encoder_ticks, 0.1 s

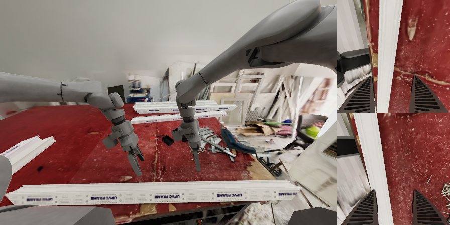R joints 52 -9 -134 -102 81 -59 48, 209 -121 111, -30 -22 -93, 95 -8 -29, 84. L joints -52 69 133 -126 123 -50 55, 178 171 128, -28 -34 -90, 93 14 -35, 91. Base. Camera -103 26 595, 87 1 -49, 1 -100 0
2641,1948,519,883,2972,1379,2590,84,1456,2830,3565,609,3448,1476,2676,91,0,0,2048

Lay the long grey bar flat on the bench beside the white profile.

2647,1907,499,883,2980,1374,2557,80,1430,2820,3567,619,3449,1439,2665,92,0,0,2048
